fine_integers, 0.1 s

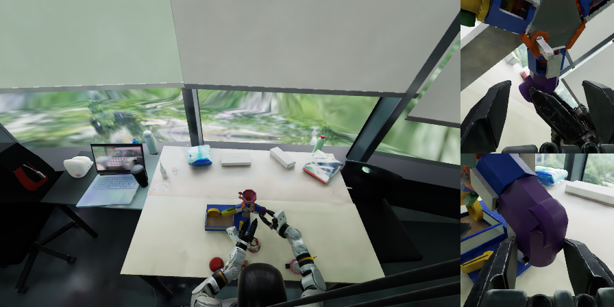R 420 -68 107, 68 73 -13, 73 -68 2, 36. L 371 -10 134, 91 -37 20, -37 -48 80, 59. Camera -73 66 1016, 70 4 -71, 6 -100 0
41999,-6849,10698,-18657,-8384,-16460,3571,37066,-966,13393,14864,4313,14859,5900

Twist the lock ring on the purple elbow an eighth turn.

41909,-6284,11182,-18403,-8507,-16509,0,37903,-1049,13652,15110,4002,14503,4940
